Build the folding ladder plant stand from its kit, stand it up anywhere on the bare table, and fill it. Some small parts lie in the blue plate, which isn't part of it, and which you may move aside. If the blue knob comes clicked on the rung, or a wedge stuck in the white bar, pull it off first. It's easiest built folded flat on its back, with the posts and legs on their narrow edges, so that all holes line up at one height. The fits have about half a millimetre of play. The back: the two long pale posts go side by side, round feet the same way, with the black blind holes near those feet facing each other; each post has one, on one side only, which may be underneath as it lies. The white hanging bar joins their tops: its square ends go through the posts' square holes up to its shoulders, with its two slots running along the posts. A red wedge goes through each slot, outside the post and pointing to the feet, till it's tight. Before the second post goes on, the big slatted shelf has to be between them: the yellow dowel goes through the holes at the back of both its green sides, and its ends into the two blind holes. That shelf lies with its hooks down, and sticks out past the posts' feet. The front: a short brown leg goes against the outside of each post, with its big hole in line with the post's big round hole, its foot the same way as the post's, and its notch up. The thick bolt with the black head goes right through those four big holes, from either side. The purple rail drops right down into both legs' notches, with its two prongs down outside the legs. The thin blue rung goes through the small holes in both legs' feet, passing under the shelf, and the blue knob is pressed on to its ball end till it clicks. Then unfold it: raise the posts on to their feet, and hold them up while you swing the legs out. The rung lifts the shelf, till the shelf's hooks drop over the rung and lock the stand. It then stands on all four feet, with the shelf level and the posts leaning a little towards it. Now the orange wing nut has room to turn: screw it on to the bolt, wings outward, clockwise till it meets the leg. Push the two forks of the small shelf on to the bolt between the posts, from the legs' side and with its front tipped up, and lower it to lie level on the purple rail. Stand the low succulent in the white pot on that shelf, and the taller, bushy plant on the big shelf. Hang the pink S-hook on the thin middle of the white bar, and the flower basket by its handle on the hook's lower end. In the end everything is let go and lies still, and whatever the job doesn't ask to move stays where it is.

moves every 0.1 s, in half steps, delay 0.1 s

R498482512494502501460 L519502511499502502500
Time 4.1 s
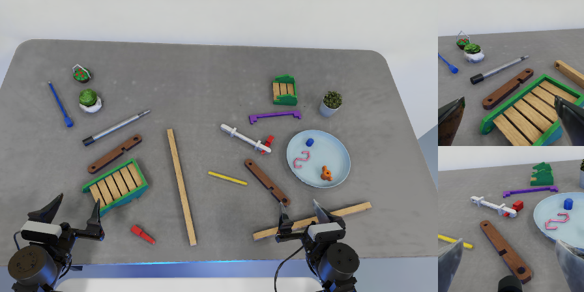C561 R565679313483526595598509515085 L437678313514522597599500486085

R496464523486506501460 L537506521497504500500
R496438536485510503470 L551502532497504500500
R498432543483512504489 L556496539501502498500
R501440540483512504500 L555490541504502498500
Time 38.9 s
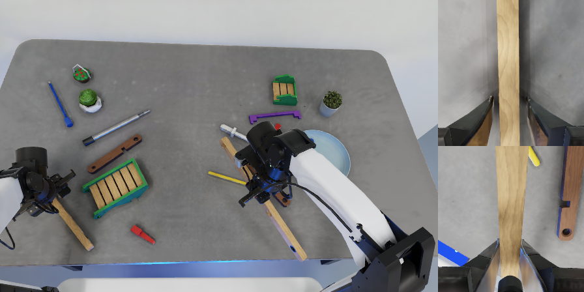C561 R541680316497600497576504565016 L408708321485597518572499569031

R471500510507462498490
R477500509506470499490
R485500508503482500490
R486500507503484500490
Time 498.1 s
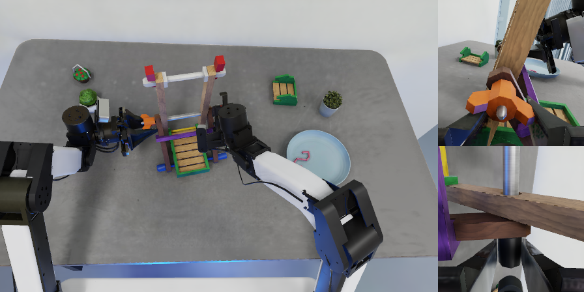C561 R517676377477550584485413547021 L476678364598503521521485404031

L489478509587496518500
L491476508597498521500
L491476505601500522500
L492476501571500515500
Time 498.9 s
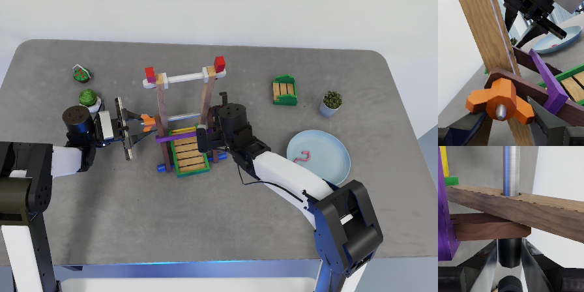C561 R517676377477550584485413547021 L475679367596504526521546414031

L494474495514504499500
L494474495514504499500
L494474495514504499500
L494474495514504499500
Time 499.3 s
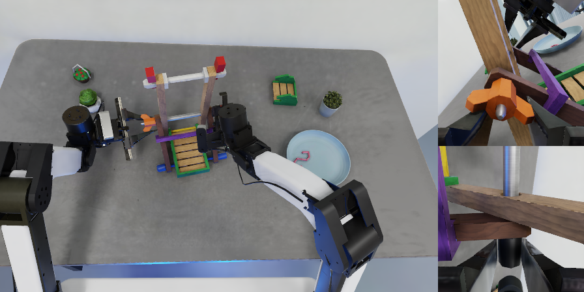C561 R517676377477550584485413547021 L475679367596504526521547414031

L494474495514504499500
L494474495514504499500
L494474495514504499500
L494474495513504500500
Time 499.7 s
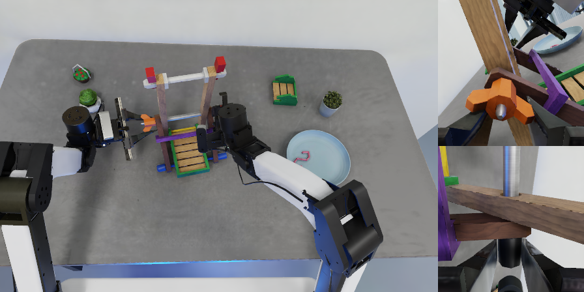C561 R517676377477550584485413547021 L475679367596504526522547414031

L494484498508504499514
L496496499503502500509
L496494499503500500512
L495488503506498499506
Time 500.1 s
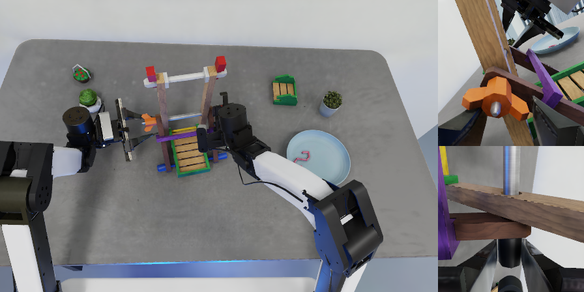C561 R517676377478550584485413547021 L475680366597504525521545413042

R496500499 L495484503508498499500
L496484502508500499500
L496484502506500499500
L496484502506500499500
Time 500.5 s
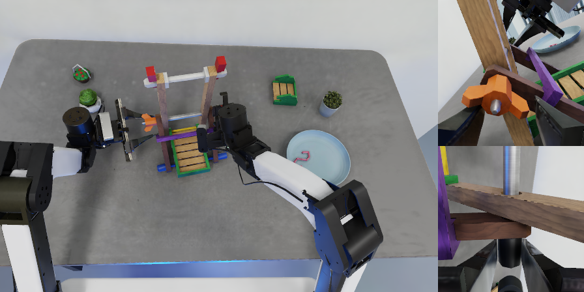C561 R517676377478550584485413547021 L475680366596504526521545413046

L490486502
L485486503
L480482502506500499517
L479478503506500499517
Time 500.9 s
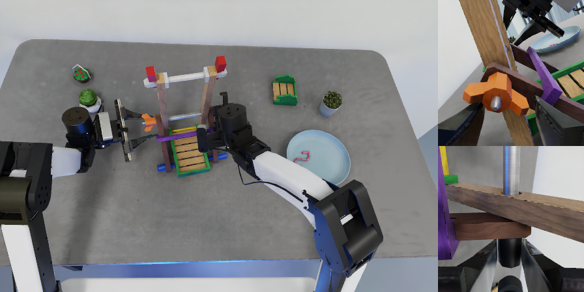C561 R517676377478550584485413547021 L474680366596505526521544413050

L484478500506500499510
L488472498508502499500
L491466495511502496500
L492466494511502496500
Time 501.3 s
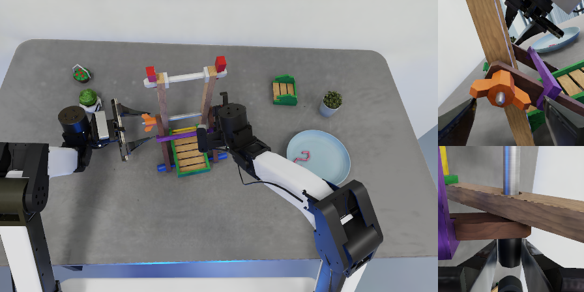C561 R517676377478550584485413547021 L472679366597505526521543412063

L494466495511502496500
L493474499473500488500
L492476501439500480500
L492480501417500475500
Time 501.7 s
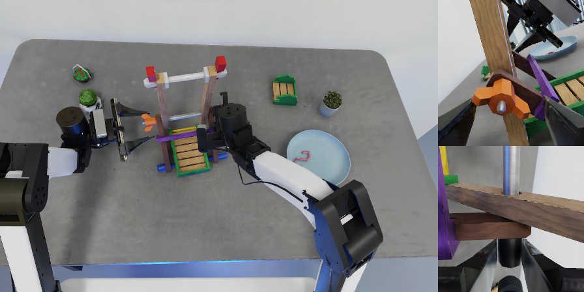C561 R517676377478550584485413547021 L473677365597503524522532408063

L493480502412500474500
L493482502410498474500
L493480502410498474500
L495480503410498474500
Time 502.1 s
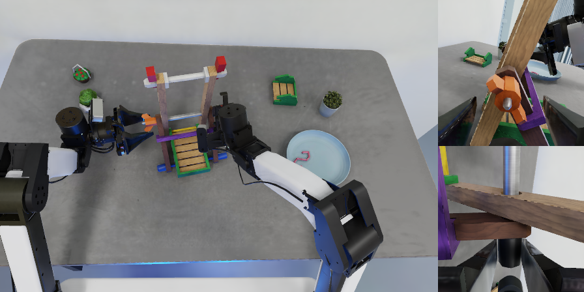C561 R517676377478550584485413547021 L473677364597502524523471407063

L493480505410498474500
L493480505444498482500
L493480505481498492500
L493480505
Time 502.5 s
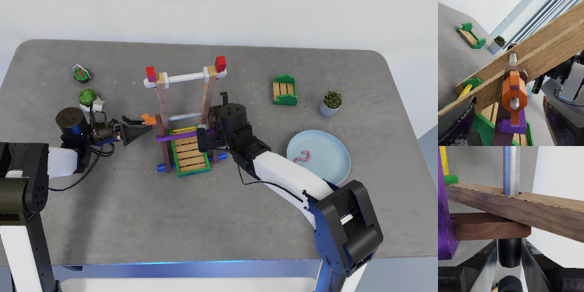C561 R517676377478550584485413547021 L473676363597501523517427433063

L493480505510498501500
L493480505511498499500
L493478505511498499500
L493478505513498500500
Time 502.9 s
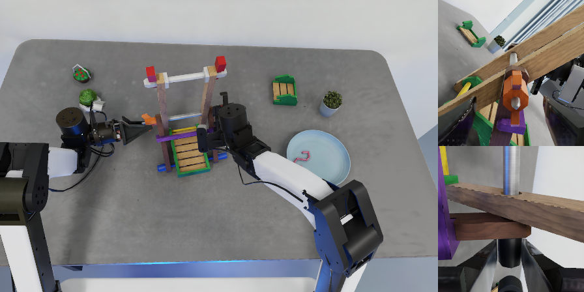C561 R517676377478550584485413547021 L473676363597501523516426435063

L493480505513498500500
L493480505513498500500
L493478505513498500500
L493478505513498500500
